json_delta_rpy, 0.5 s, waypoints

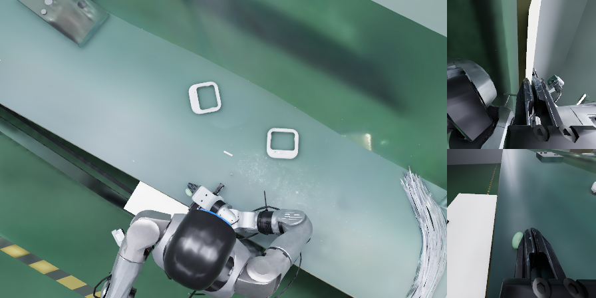R 125 123 8, 18 90 -41, 98 -18 3, 0. L -16 164 5, 99 0 -14, 14 0 99, 1. Camera 93 -3 1277, 14 7 -99, 47 -88 0

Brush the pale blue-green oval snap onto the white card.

{"right": {"position": {"x": -22.5, "y": 9.8, "z": -4.7}, "rotation": {"roll": -1.5, "pitch": 0.3, "yaw": 20.7}}, "left": {"position": {"x": 3.0, "y": -1.8, "z": 0.7}, "rotation": {"roll": -0.4, "pitch": -0.8, "yaw": 0.2}, "grip": 0.00}}
